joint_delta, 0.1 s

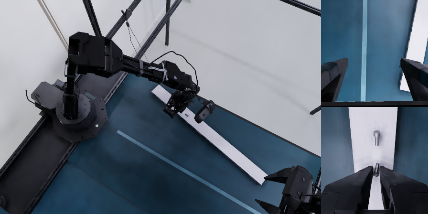R joints 35 20 18 1 53 48, -224 -147 27, 2 -1 -100, 97 -23 2, 5. L joints -21 -41 48 18 47 -30, -50 197 220, 0 -63 -78, -100 -1 0, 62. Camera 137 -27 950, -33 -19 -93, -50 87 0

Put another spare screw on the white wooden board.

R496503494504490498495 L500500500500500500501
